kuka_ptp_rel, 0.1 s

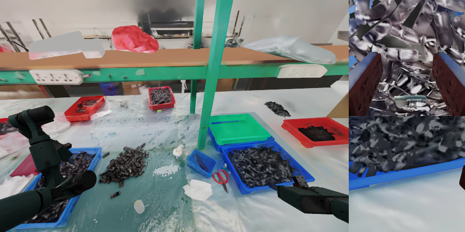R joints 109 -73 62 146 -2 -110 -148, 416 -424 137, 65 -1 -76, -2 -100 0, 86. L joints -144 -98 65 -98 27 128 55, 541 552 108, 8 0 -100, -37 -93 -3, 36. Base. Camera 207 -1 645, 79 2 -61, 2 -100 -1

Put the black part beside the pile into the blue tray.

L: PTP_REL {A1 -1.50, A2 -0.02, A3 2.47, A4 5.30, A5 -1.77, A6 -1.40, A7 -2.07}
L: GRIP(34.8)
